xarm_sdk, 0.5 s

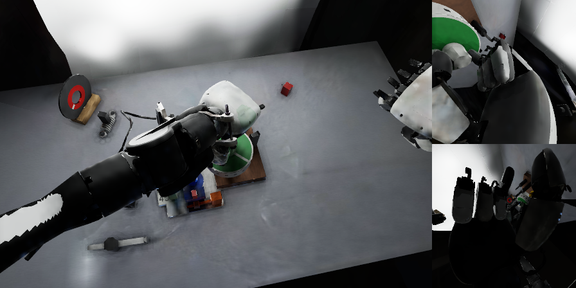R 421 -340 219, 19 19 -96, -82 -51 -26, 35, tips 43 104 69, 46 44 74, 27 74 4, 40 74 -9, 51 73 -27. L 452 -41 141, -34 -37 -86, 74 -68 0, 27, tips 35 -100 70, 35 -46 71, 12 -75 5, 24 -77 -10, 38 -77 -26. Camera 224 18 640, 42 -7 -90, -16 -99 0
right.set_servo_cartesian([421.2, -339.6, 219.0, -164.8, 3.7, -57.4])
right.set_gripper_position(306)
right.move_thumb(42.9, 103.7, 69.3)
right.move_index(45.6, 43.9, 74.3)
right.move_middle(26.8, 74.3, 4.5)
right.move_ring(40.2, 74.3, -9.0)
right.move_little(51.4, 72.9, -27.0)
left.set_servo_cartesian([451.8, -41.4, 140.9, -179.8, 30.2, 47.5])
left.set_gripper_position(245)
left.move_thumb(35.2, -99.5, 69.6)
left.move_index(35.0, -45.5, 70.7)
left.move_middle(12.3, -74.6, 4.9)
left.move_ring(24.2, -76.5, -9.6)
left.move_little(38.1, -77.5, -25.8)

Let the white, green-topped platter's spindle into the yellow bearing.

right.set_gripper_position(354)
right.move_thumb(42.9, 103.3, 69.3)
right.move_index(45.6, 44.5, 74.2)
left.set_servo_cartesian([451.3, -40.2, 137.2, -179.6, 30.3, 47.6])
left.set_gripper_position(0)
left.move_index(35.0, -45.6, 70.7)
